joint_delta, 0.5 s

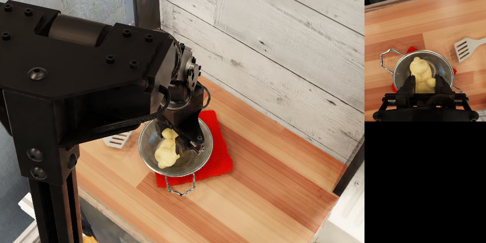R joints 20 17 37 1 35 31, 251 89 40, 1 -1 -100, 22 98 -1, 30. Camera -7 -111 618, 42 31 -86, 59 -80 0

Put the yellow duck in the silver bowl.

R502530502505471500493
